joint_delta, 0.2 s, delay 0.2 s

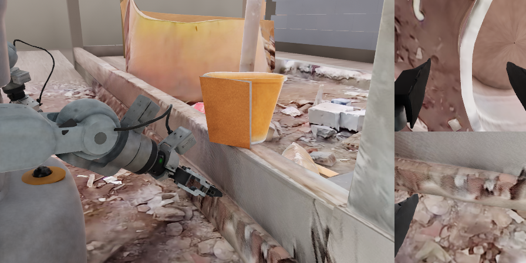R joints -87 68 24 116 19 -29 5, 422 -214 274, 80 13 -59, 16 -99 0, 92. L joints 139 -44 -62 -115 12 21 31, 86 500 212, 20 10 -98, -83 -51 -22, 67. Camera 128 -768 611, 41 85 -32, 90 -44 1

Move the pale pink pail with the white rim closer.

L413528594574504497472495
